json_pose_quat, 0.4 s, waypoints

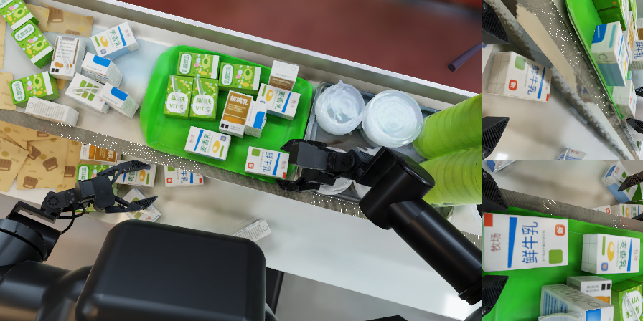R 304 -115 150, -3 57 -82, 100 6 0, 74. L 186 204 62, 46 -77 -43, -86 -51 0, 81. Camera 165 -42 1144, 12 3 -99, 25 -97 0
{"right": {"position": [0.304, -0.115, 0.150], "rotation": [0.216, -0.653, -0.696, -0.205], "gripper": 0.074}, "left": {"position": [0.186, 0.204, 0.062], "rotation": [0.263, 0.736, -0.419, 0.462], "gripper": 0.081}}

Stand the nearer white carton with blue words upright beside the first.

{"right": {"position": [0.303, -0.114, 0.143], "rotation": [0.217, -0.654, -0.695, -0.205], "gripper": 0.052}, "left": {"position": [0.187, 0.204, 0.062], "rotation": [0.263, 0.736, -0.420, 0.462], "gripper": 0.082}}
